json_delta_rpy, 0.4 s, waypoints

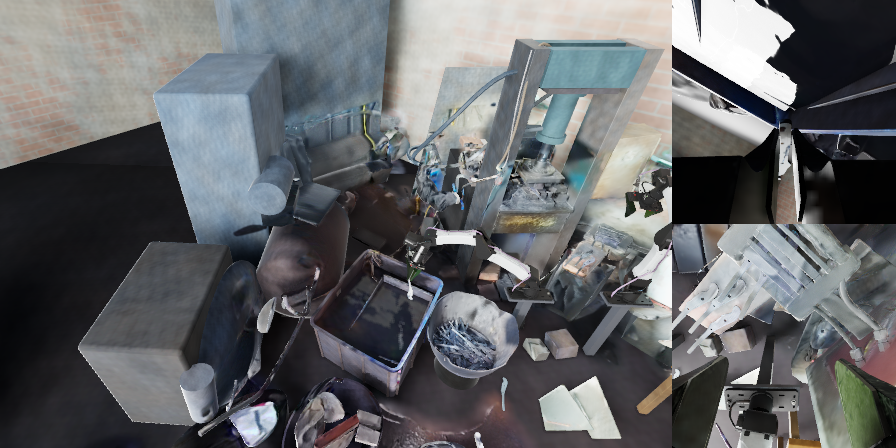R 278 -280 758, 48 -1 -88, 0 -100 1, 87. L 69 801 457, -30 37 -88, -4 -93 -37, 10. Camera -1257 1092 1836, 78 5 -62, 6 -100 0

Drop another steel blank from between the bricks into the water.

{"right": {"position": {"x": -0.1, "y": 0.1, "z": 0.1}}, "left": {"position": {"x": -1.1, "y": 3.1, "z": 5.3}, "rotation": {"roll": 0.6, "pitch": -0.1, "yaw": -0.1}, "grip": 0.00}}
